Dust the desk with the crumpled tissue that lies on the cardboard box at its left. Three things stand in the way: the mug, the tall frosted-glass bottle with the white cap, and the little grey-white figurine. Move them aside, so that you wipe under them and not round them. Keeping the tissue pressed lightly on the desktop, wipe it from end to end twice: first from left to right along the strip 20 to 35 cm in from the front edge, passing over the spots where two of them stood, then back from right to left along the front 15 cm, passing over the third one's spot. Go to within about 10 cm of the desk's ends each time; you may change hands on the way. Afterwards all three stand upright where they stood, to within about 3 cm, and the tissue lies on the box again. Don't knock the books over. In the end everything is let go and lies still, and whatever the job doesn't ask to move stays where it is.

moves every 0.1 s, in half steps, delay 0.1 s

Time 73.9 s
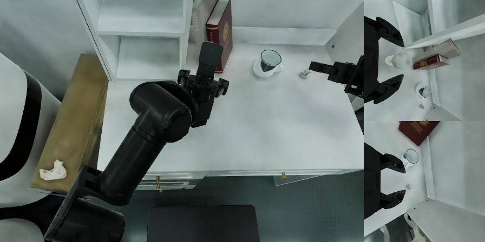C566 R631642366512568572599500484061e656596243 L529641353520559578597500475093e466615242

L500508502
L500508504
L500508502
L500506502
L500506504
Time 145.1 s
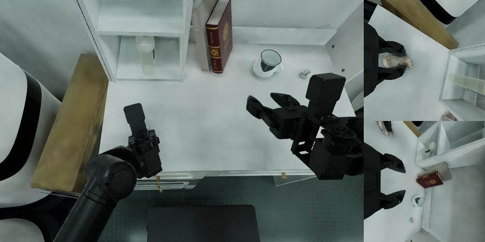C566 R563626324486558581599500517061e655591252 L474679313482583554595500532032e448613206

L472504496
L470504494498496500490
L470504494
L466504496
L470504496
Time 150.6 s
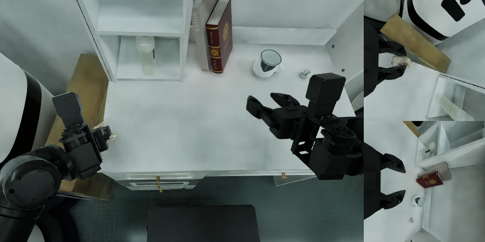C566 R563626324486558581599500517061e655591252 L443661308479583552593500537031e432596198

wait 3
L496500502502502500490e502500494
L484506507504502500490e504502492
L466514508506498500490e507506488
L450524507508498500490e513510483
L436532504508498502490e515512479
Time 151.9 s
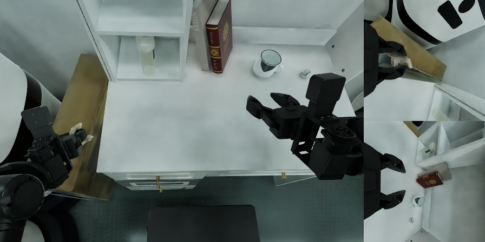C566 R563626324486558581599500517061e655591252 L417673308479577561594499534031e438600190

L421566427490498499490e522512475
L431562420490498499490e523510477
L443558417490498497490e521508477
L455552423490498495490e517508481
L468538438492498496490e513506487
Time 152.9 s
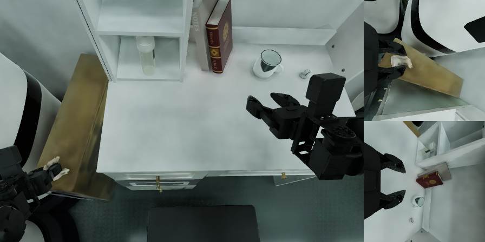C566 R563626324486558581599500517061e655591252 L399690285481583553594500533031e444603184

L500504494
L502504496
L502504496
L500504496
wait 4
L498504508
L497510514
L495510520
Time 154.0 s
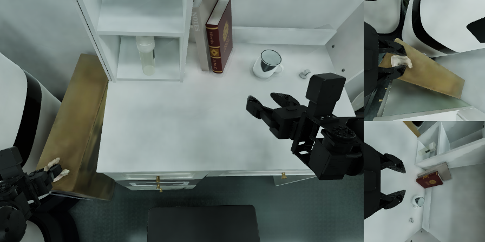C566 R563626324486558581599500517061e655591252 L398691286481583552594500534031e444603185

L493510518
L495504512
L495504512
L495506512
L497508510
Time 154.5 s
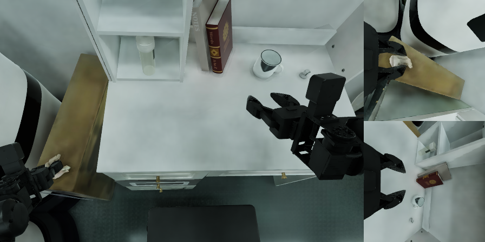C566 R563626324486558581599500517061e655591252 L397693289481583553594500534031e443604188

L496510508
L496510508
L496508508
L497502510
L497502510
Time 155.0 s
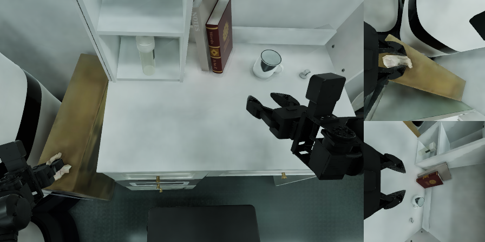C566 R563626324486558581599500517061e655591252 L396695291481583552594500534031e443605191

L497502510
L497502510
L495502510
L496502508
L496500508
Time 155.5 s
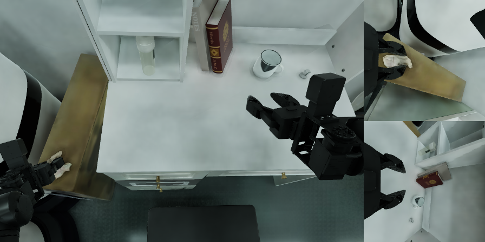C566 R563626324486558581599500517061e655591252 L396696292481583552594500534031e442605193

L496500508
L496500508
L497500510
L495502510
L495502510
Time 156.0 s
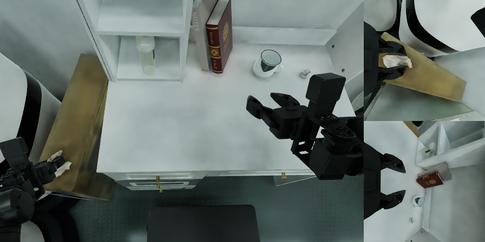C566 R563626324486558581599500517061e655591252 L395697294481583552594500534031e442606194

L496500506
L498498506
L498498504
L498498504
L498496502
L498496502
L498496502
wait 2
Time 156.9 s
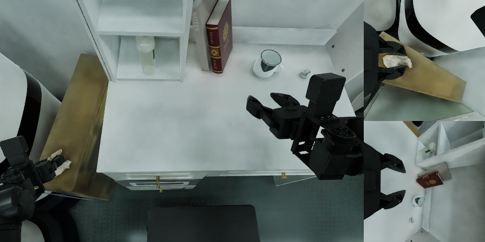C566 R563626324486558581599500517061e655591252 L395698295481583552594500533031e442606195

hold
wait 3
L500500500500500500540
L500500500500500500540
L500500500500500500540
L500498500500500500537
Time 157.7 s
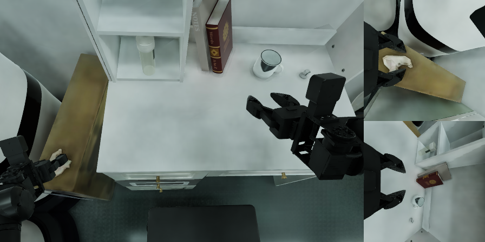C566 R563626324486558581599500517061e655591252 L395697295481583553594500533068e442605195

L500482498500500500524
L500468496500500500514
L498460496500500500505
L498462496
L496476498
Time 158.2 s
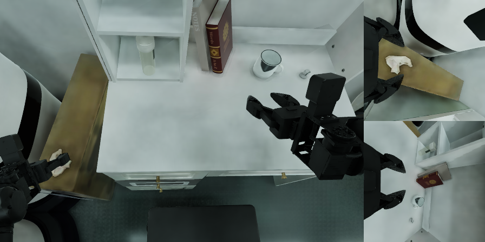C566 R563626324486558581599500517061e655591252 L395690294482583552594500533092e441604193

L498492500
hold
hold
hold
hold
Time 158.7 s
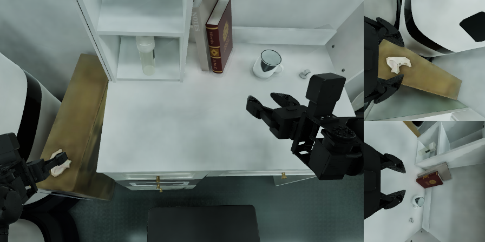C566 R563625324486558581599500517061e655591252 L395689294481583552594500533092e440604193

hold
hold
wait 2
L513500515e502504506
L547494555506502500500e509516523
L595480610512506497500e517528545
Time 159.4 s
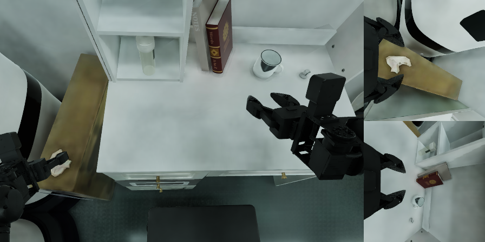C566 R563625324486558581599500517061e655591252 L398689298481583553594500534092e442605197

L644460655516510497500e524536571
L678428685520514499500e530536590
L707396698524518499500e535532606
L716366689526522502500e537522614
L715344667526524504500e537510616
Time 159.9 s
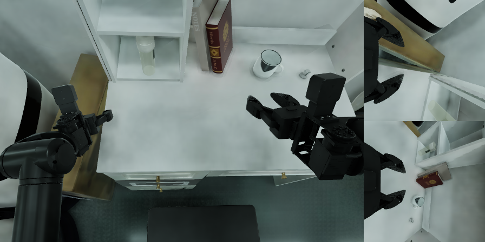C566 R563625324486558581599500517061e655591252 L442670340487573567597496523092e449612216

L701336636526522506500e535498610
L670346600525520509500e530490594
L630376566519516509500e524488573
L578422537512510505500e515490547
L533466516506504502500e507496520
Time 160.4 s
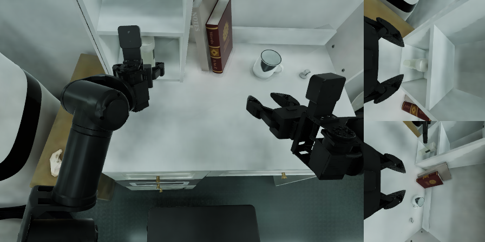C566 R563625324486558581599500517061e655591252 L479637363494559580600499508092e455612237

L504492504
hold
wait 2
L499500512
L497502524
L496506530
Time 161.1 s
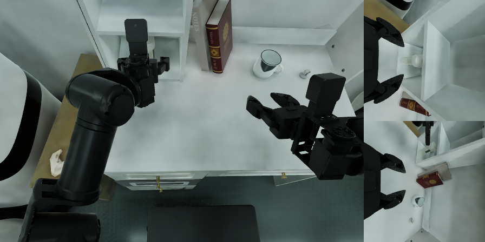C566 R563625324486558581599500517061e655591252 L480637365494559581600500508092e456611240

L496506530
L497504520
L499504520
L498506526
L498506528
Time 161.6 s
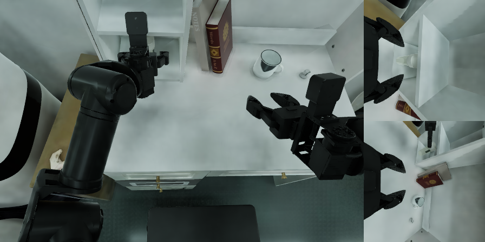C566 R563625324486558581599500517061e655591252 L479638372494559581600500508092e457609244

L497506524
L497504520
L497504518
L497504518
L499504518
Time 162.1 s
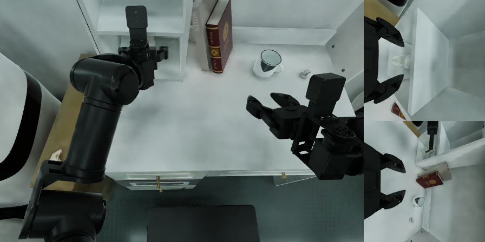C566 R563625324486558581599500517061e655591252 L479638377494559581600500508092e458607248

L499504516
L499504514
L497504512
L499504512
L499504510
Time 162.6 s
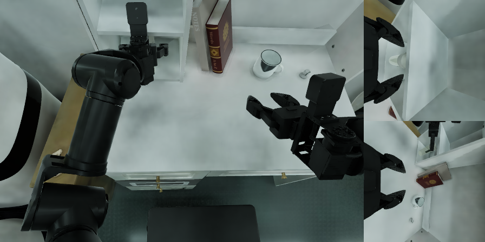C566 R563625324486558581599500517061e655591252 L479639380494559581600500508092e459606251

L498504508
L496502508
L498502508
L498502508
L498504508
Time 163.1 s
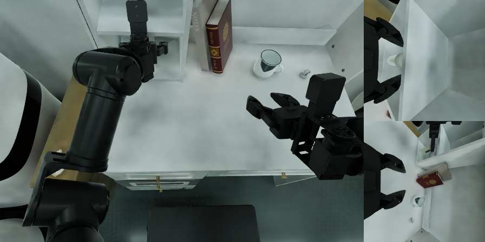C566 R563625324486558581599500517061e655591252 L479639382494559581600500508092e460605252

L498502508
L498502508
L499502510
L498504508
L500504508
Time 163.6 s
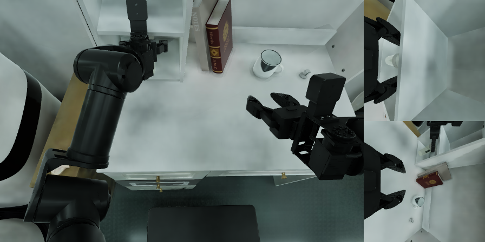C566 R563625324486558581599500517061e655591252 L478640384494559581600500508092e460604254

L498504508
L498502506
hold
hold
hold
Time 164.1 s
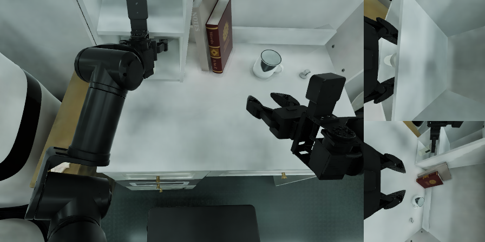C566 R563625324486558581599500517061e655591252 L478640385494559581600500508092e461604255

hold
L500500500500500500460
L500500500500500500460
L500500500500500500461
L500500500500500500478
L500500500500500500488
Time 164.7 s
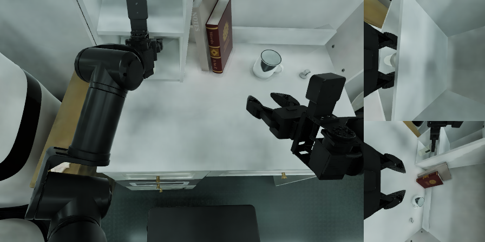C566 R563625324486558581599500517061e655591252 L478640385494559581600500508061e461604254

L500500500500500500488
L500500500500500500488
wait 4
L513488487500504500490
L527474476500506500490
L525476476500506500490
L519488481
L515498479500504502490
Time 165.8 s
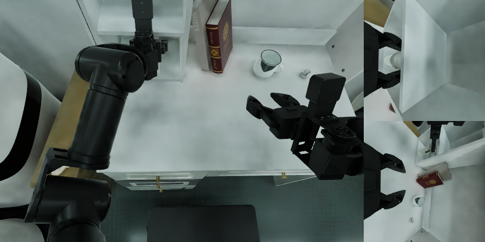C566 R563625324486558581599500517061e655591252 L483637381497559580600500504061e460605253

L521498479
L519496479502504500490
L521496481502506498490
L519498481
L517496481500504500490
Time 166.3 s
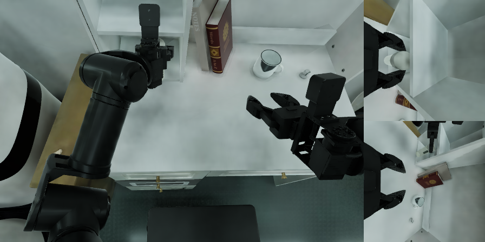C566 R563625324486558581599500517061e655591252 L489637376500559581600500500061e460607249

L521498481
L521496481500504500490
L523498481500506500490
L521496481
L521498481502504500490
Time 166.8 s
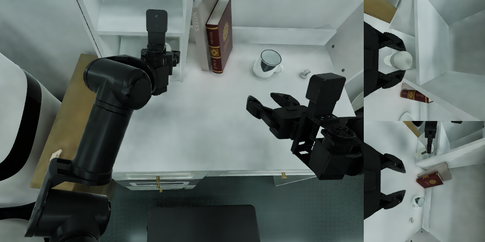C566 R563625324486558581599500517061e655591252 L494637371503559580600500496061e460609247

L525498480502506500490
L523498479500506500490
L519498481
L521500485500504500490
L527500486500506500490
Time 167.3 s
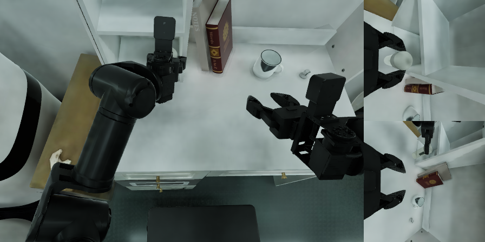C566 R563625324486558581599500517061e655591252 L499637366506559580600500492061e460610244

L529500484500506500490
L529500484502506500490
L529502484
L529502486500504500490
L529500486500506500490
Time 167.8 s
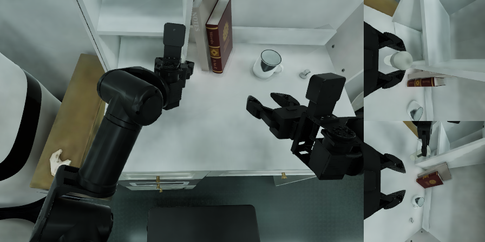C566 R563625324486558581599500517061e655591252 L506638363509559580599500488061e461612243

L527498486
L527500488500506498490
L531502488500506498490
L529502488
L531502488500504500490
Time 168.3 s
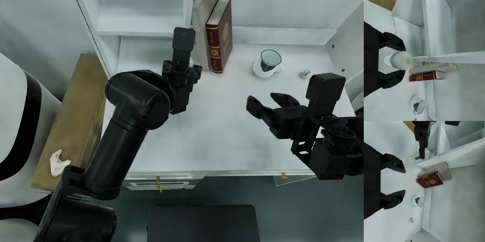C566 R563625324486558581599500517061e655591252 L513639360513559579599500484061e463613243

L531500490500506500490
L529500490502506500490
L529498490
L527500490500504500490
L518500495
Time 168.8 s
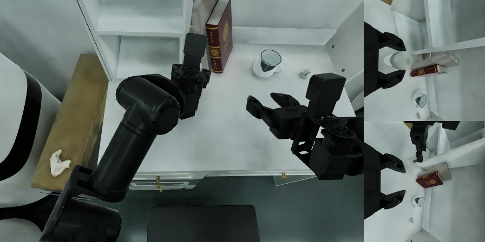C566 R563625324486558581599500517061e655591252 L520640357516559579598500480061e465614242

L516498495500504500490
L518502495
L522502493502504500490
L520502495
L516502493
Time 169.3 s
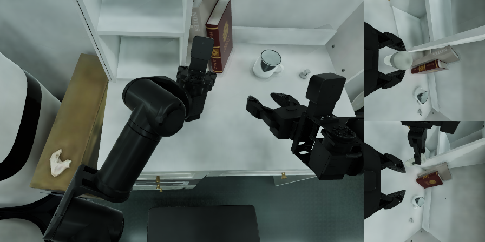C566 R563625324486558581599500517061e655591252 L524641356518559579597500478061e466614242

L514502495500502500490
L514500495
L514500495500502498490
L512500497
L510500497500502500490
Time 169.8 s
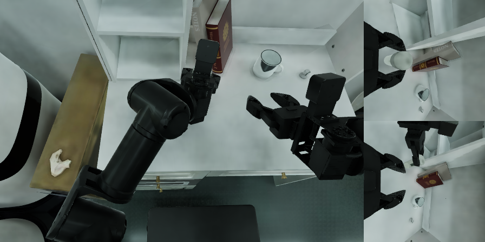C566 R563625324486558581599500517061e655591252 L527641355519559578597500476061e467615242

L510500495
L508500498
L508500498502502500490
L504500498
L500502498
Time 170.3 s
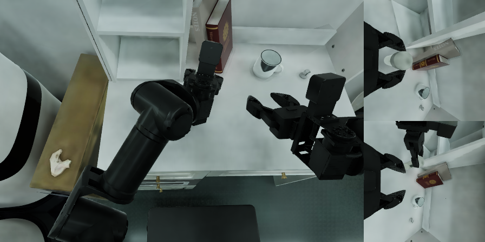C566 R563625324486558581599500517061e655591252 L529642354520559578597500475061e468615242

L500504500
L500506500
L500510498
L498510498
L500510498
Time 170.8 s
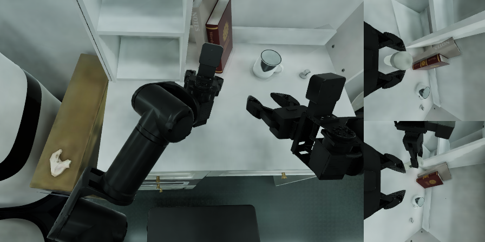C566 R563625324486558581599500517061e655591252 L530643354520559578597500475061e467615241

L498508500
L498506500
hold
hold
hold
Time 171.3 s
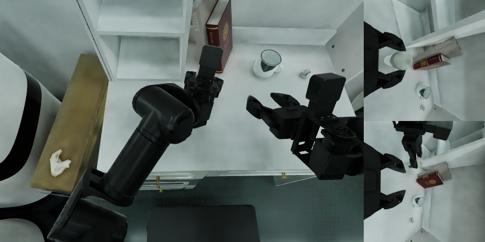C566 R563625324486558581599500517061e655591252 L530644354520559578597500475061e467615241

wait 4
L500500500500500500533
L500500500500500500533
L500498500500500500527
L500498500500500500511
L497474490
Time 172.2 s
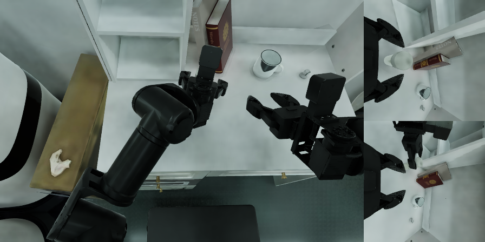C566 R563625324486558581599500517061e655591252 L529644354520559578597500475093e467615241

L495452480
L488422471
L481408459504500498500
L469404454508500498500
L459410450508500498500
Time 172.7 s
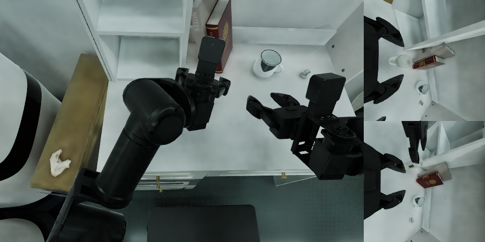C566 R563625324486558581599500517061e655591252 L526627344521558579597500474093e465615240

L461430460506500498500e461490486
L468446472506498498500e453484491
L481474487
L494492496
hold
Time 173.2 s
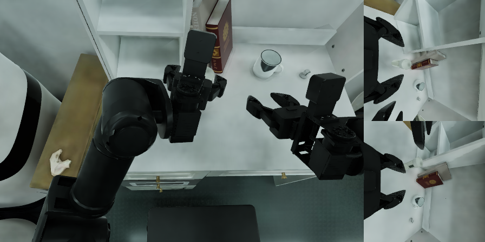C566 R563625324486558581599500517061e655591252 L520616338521555581597500475093e460614238

hold
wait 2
R501498510502500502500e498502500
R502490538508502502500e494506502
R513480577514506501500e486510505
R521470613518508503500e480516507
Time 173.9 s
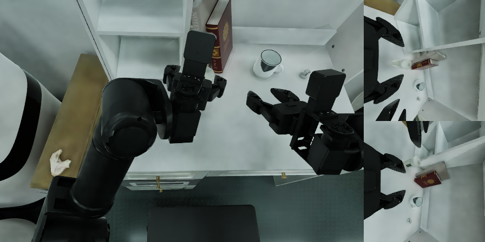C566 R563623332486553584599500516061e654592252 L520616338521555581597500475093e460614237

R541466640522512503500e476520507
R564468654522514501500e474522506
R590478659518516499500e472524506
R622492657512520497500e468526504
R647516641506524498500e466528502
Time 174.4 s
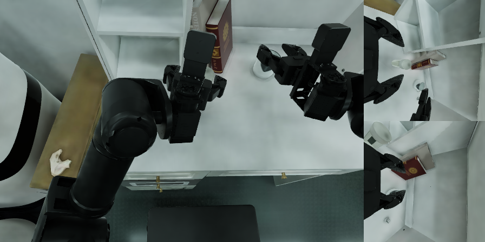C566 R581616371496537593600497505061e648597253 L520616338521555581597500475093e460614237

R668546618498526498500e468528498
R678584587488524499500e468528496
R678612553480522503500e470526494
R668634520474522506500e472524494
R648646489470520508500e472522494
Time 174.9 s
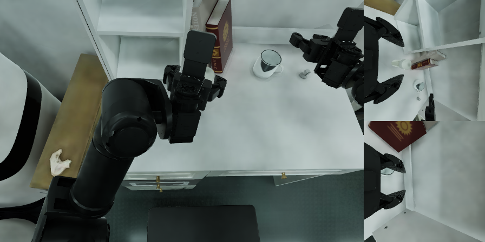C566 R624638391513547587599496487061e640604253 L520616338521555581597500475093e460614237

R616646469471516510500e475520491
R588630459475514512500e481516491
R558602458481510511500e486512493
R532564470488506507500e492508495
R511526487e496504498
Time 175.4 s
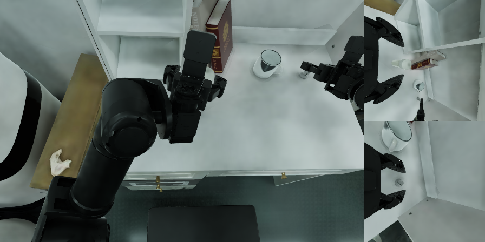C566 R644666383517564575597500478061e635607252 L520616338521555581597500475093e460614237

R500506498
hold
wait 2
R498512502
R500522506
R500526508
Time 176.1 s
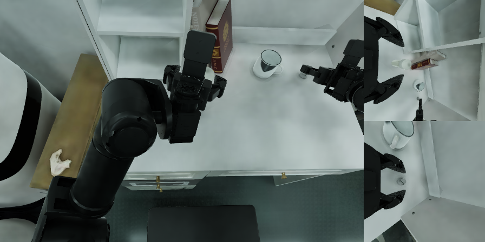C566 R645669383517564575597501477061e635607252 L520616338521555581597500475093e460614237

R498524508
R498514504
R498514504
R500514506
R498516504
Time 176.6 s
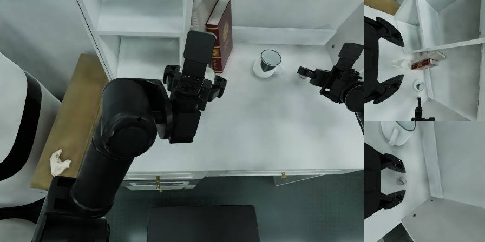C566 R645673385517564575597501477061e633607254 L520616338521555581597500475093e460614237

R498510502
R498508502
R498508504
R498510504
R498510504
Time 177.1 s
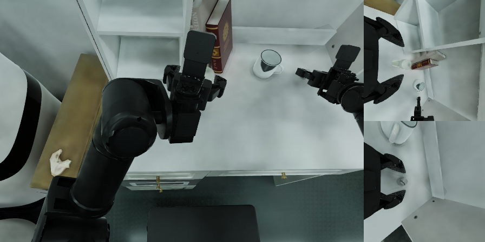C566 R645676386517564575597501477061e632606255 L520616338521555581597500475093e460614237

R498510504
R498504502
hold
hold
hold
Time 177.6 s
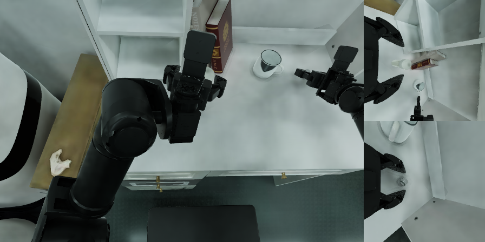C566 R645677386517564575597501477061e631606256 L520616338521555581597500475093e460614237

R498500500500498500460
R498500500500498500460
R502500500500500500462
R502500500500500500480
R500500500500500500490
